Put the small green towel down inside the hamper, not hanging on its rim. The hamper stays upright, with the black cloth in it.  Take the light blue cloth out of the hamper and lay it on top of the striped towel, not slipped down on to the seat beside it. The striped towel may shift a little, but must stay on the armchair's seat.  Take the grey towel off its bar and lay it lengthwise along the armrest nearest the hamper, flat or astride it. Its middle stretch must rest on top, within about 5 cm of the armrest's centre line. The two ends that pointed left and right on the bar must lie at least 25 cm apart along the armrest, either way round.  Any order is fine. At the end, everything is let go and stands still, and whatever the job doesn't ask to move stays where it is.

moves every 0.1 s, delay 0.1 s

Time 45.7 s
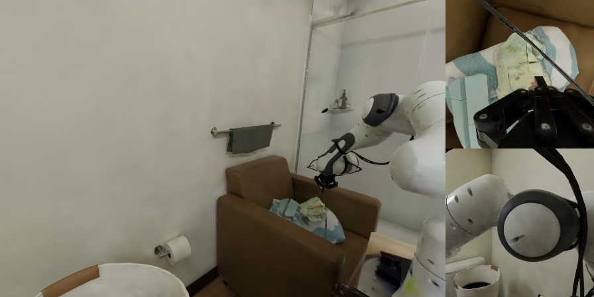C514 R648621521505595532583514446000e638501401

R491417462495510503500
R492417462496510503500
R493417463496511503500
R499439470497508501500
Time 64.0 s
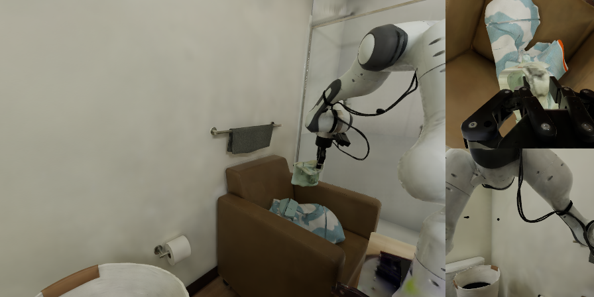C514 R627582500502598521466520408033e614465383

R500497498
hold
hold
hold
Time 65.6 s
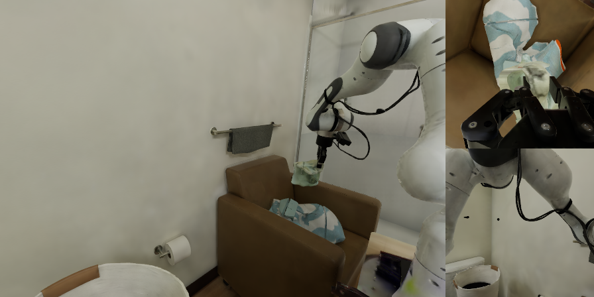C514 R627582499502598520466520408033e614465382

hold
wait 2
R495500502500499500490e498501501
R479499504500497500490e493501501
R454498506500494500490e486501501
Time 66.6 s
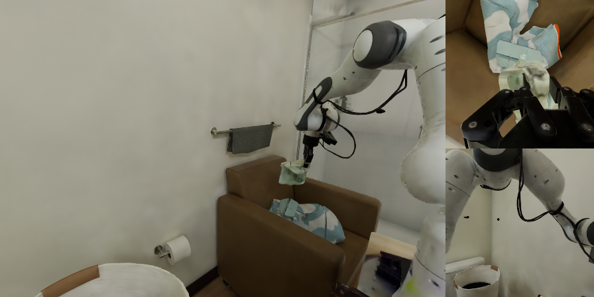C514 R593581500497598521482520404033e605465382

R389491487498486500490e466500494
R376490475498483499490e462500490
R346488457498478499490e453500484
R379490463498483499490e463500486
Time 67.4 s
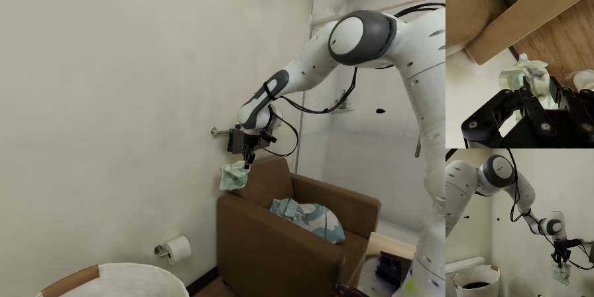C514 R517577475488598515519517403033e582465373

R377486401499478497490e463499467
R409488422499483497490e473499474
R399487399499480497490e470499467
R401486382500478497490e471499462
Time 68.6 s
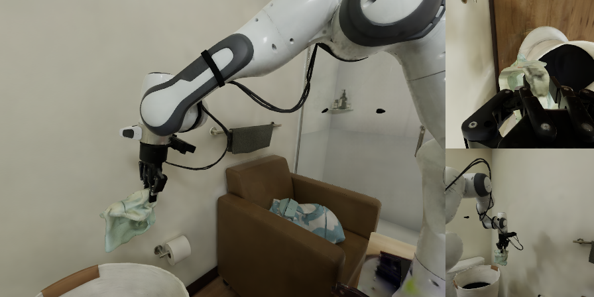C514 R441570369484599501573512432032e560465342

R480488393502485498490e495499466
R489489421503489498490e498499474
R496492454503493498490e499499484
R500493483503497498490e500499492
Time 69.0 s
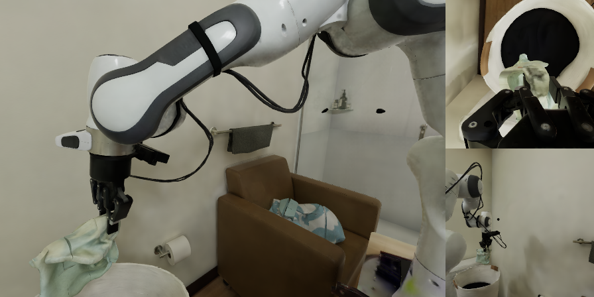C514 R436568342484599498580512442032e559465335

R502495501503499498490
R502496508503500498490
R502496508503500498490
R502496507503500499490
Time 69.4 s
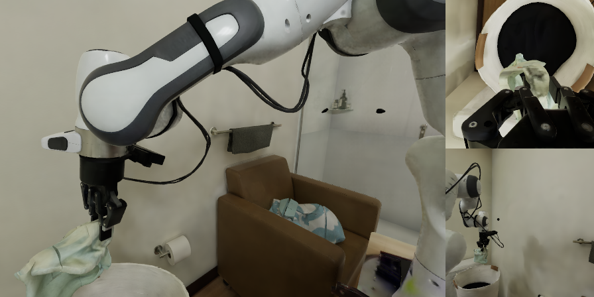C514 R436568341485599498581511443032e559465333

R502496507503500499490
R502497506
R501497504
R501498501
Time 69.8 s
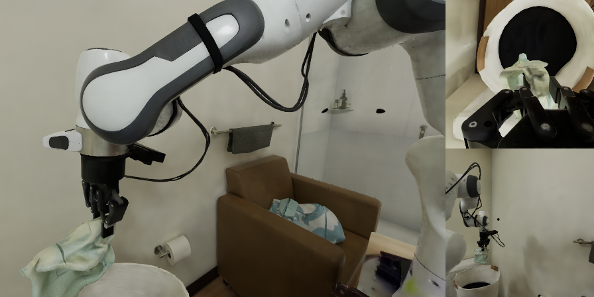C514 R437567343486599500581512443032e559465333

hold
hold
hold
hold
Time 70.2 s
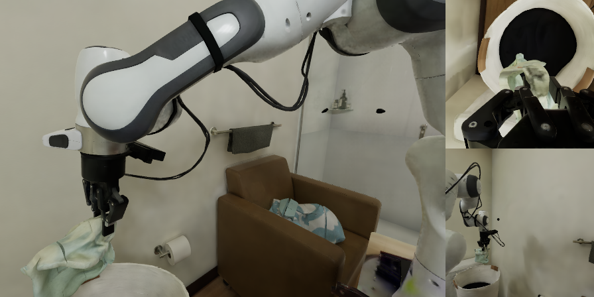C514 R437567343486599501581512443032e559465333

hold
hold
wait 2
R500516500
R500531500
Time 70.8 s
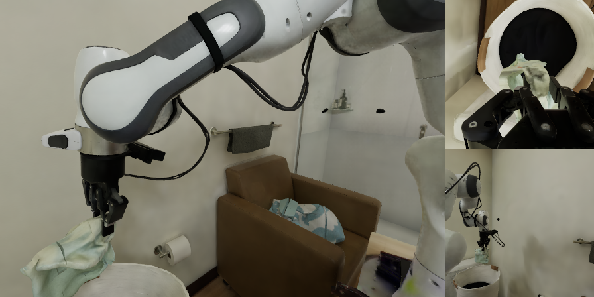C514 R437567342486599501581512443032e558465333

R500545500
R497539500
R495543500
R494544500
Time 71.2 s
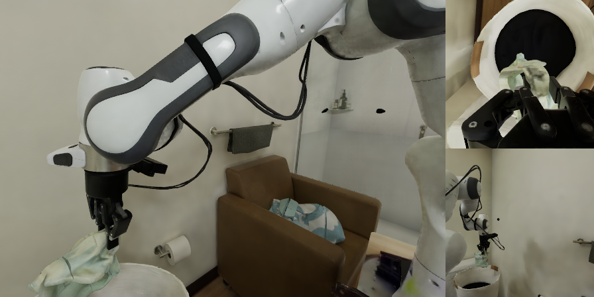C514 R438577342488599501581510443032e556468333

R494549500
R494538500
R494541500
R494542500
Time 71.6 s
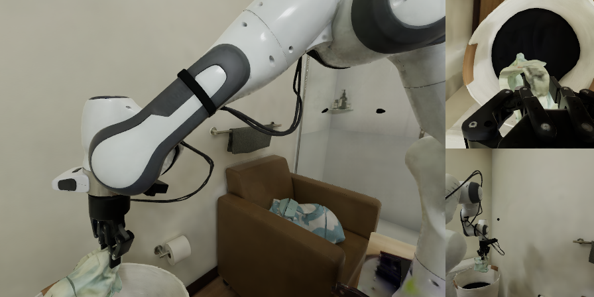C514 R438589342488599501581510443032e552472334

R494548500
R495538500
R495541501
R494543501
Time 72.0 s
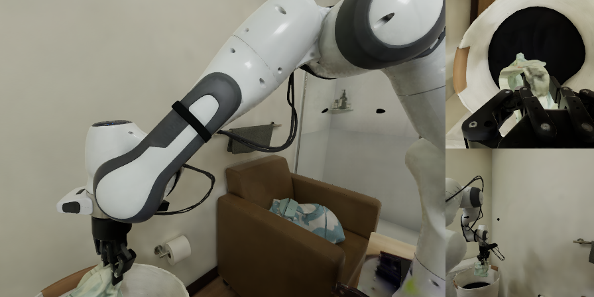C514 R439601342488599501581510443032e547477334

R494548501
R493538501
R493541500
R492543500
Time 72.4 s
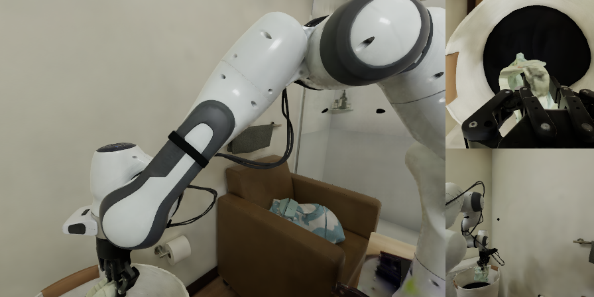C514 R440612342488599501581510443032e543482334

R491546500
R495550496
R499553493
R499543493
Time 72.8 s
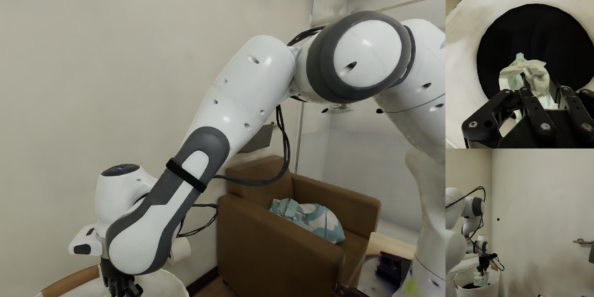C514 R441623341488599501582510443032e540487334

R503539491
R505535490
R504527492
R507527493
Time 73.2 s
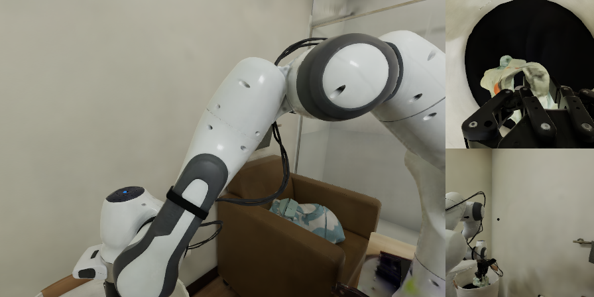C514 R443633338488599501582511443032e538493333

R507525494
R508524495
R505519496
R505517497
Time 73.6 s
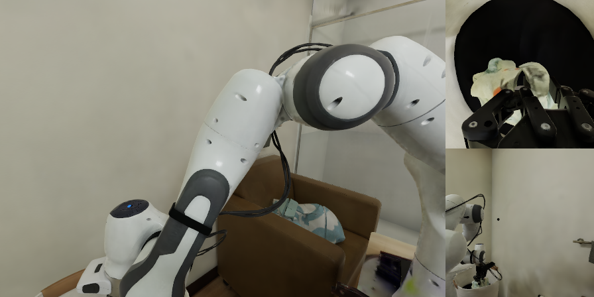C514 R446639337488599501582511444032e536495332

R504515497
R504514497
R504514497
R504514497
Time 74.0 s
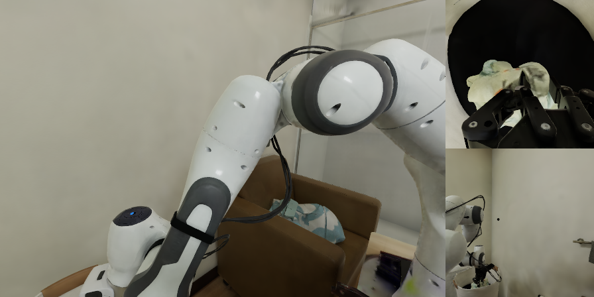C514 R447641336488599501582511444032e536497332

R504514498
R503514498
R502512499
R501509499
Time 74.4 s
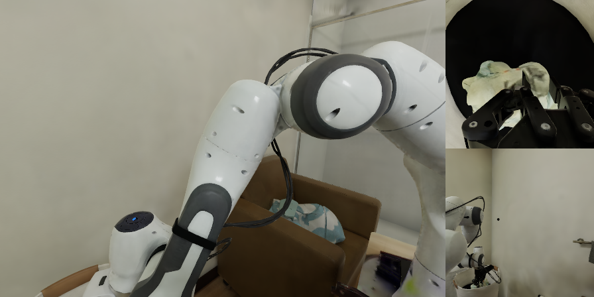C514 R448644335487599501582511444032e535498332

R501507500
R501507499
R501507499
R501507499
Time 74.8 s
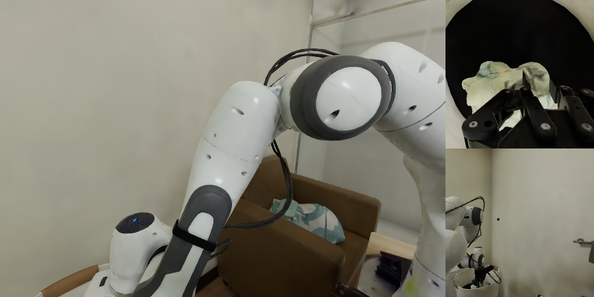C514 R447644335487599501582511443031e535498332

R501507499
R501505499
R501503498
R501502498
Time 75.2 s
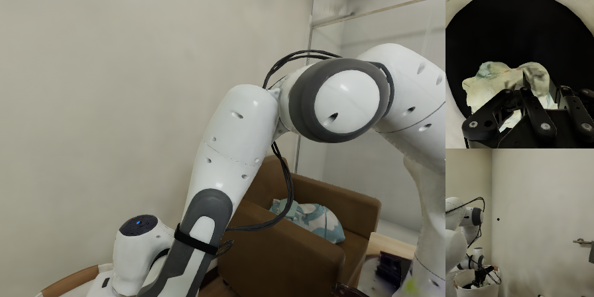C514 R447645336485599501581513443031e535499332

R501502498
R501501498
R501501498
R501501498
R501501498
R501501498
R501501498
R501501498
R501501498
R501501498
R500500498
hold
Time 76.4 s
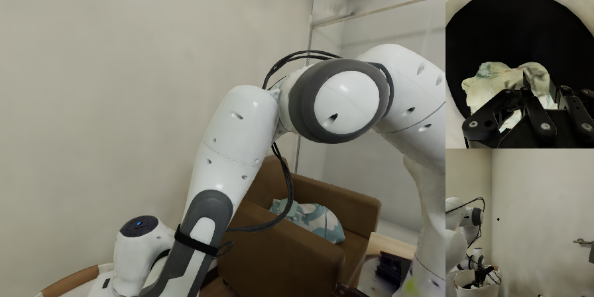C514 R448645335485599501581513443031e535499332

hold
hold
hold
hold
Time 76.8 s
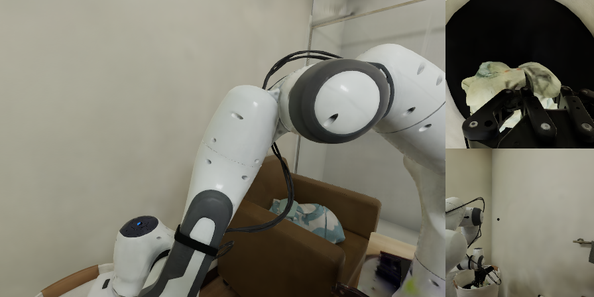C514 R448645335485599501581513443031e535499331

hold
hold
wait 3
R500500500500500499525
R500500500500500499525
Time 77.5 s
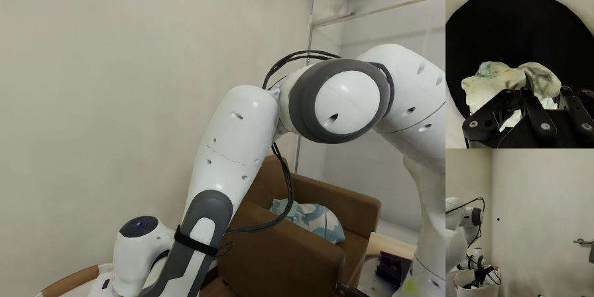C514 R448645335485599501581513443031e535499331

R500500500500500499525
R498499502500500500518
R496497506501500501508
R495496507
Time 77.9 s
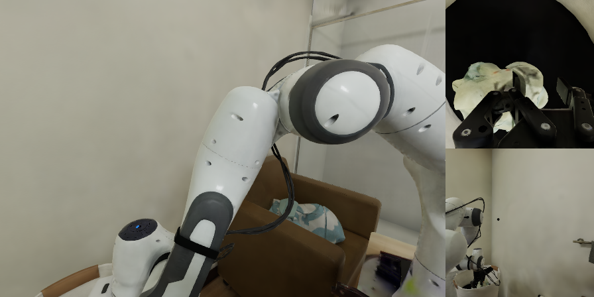C514 R449646333487599500581511443056e535499331

R496496507
R497497507
R499498506
R500499504
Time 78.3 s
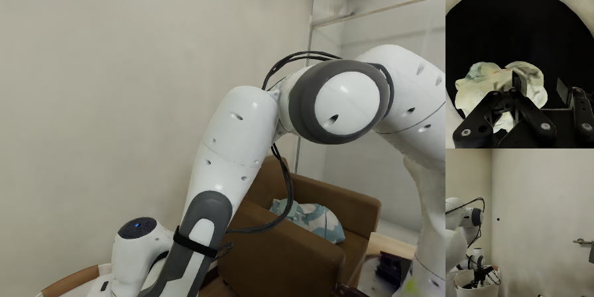C514 R448646335486599501581512443056e535499331

R500499502
hold
R504475500
R508452500
